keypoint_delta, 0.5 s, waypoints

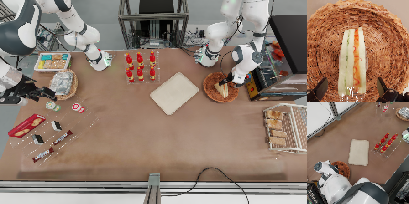R 547 949 540, -4 99 9, -89 0 -45, 87. Camera 1067, -3 93 37, 100 3 0

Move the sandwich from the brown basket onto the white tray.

R500527502504500498496499495
